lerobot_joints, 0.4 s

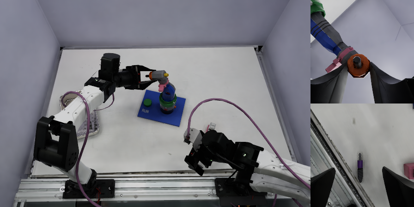R joints 60 43 26 -32 -1 1, 104 -119 81, 30 58 -76, 86 -50 -4, 85. L joints -19 91 68 -10 35 -112, 384 49 249, 46 -77 -44, 76 8 65, 38. Camera -155 47 969, 50 -1 -87, -1 -100 1
{"right_j1.pos": 59.5, "right_j2.pos": 43.1, "right_j3.pos": 26.1, "right_j4.pos": -31.6, "right_j5.pos": -0.9, "right_j6.pos": 1.0, "right_grip.pos": 99, "left_j1.pos": -18.8, "left_j2.pos": 90.7, "left_j3.pos": 67.9, "left_j4.pos": -10.2, "left_j5.pos": 34.7, "left_j6.pos": -112.1, "left_grip.pos": 44}

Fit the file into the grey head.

{"right_j1.pos": 59.1, "right_j2.pos": 43.8, "right_j3.pos": 26.2, "right_j4.pos": -31.7, "right_j5.pos": -1.7, "right_j6.pos": 0.5, "right_grip.pos": 100, "left_j1.pos": -18.8, "left_j2.pos": 90.7, "left_j3.pos": 67.9, "left_j4.pos": -10.2, "left_j5.pos": 34.7, "left_j6.pos": -112.1, "left_grip.pos": 0}
